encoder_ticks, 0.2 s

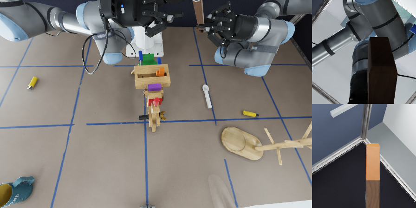R joints 29 -44 84 16 85 58, 447 94 507, 32 90 30, 78 -7 -62, 32. L joints -47 -111 -90 -221 -117 103, 398 194 431, -2 -99 11, 78 -8 -62, 15. Camera 807 5 703, -41 7 -91, 6 100 5
2375,1553,3008,2235,3010,2711,32,1509,789,1025,-471,714,3220,15

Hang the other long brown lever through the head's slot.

2379,1610,2957,2228,3012,2715,32,1509,789,1025,-471,714,3220,0
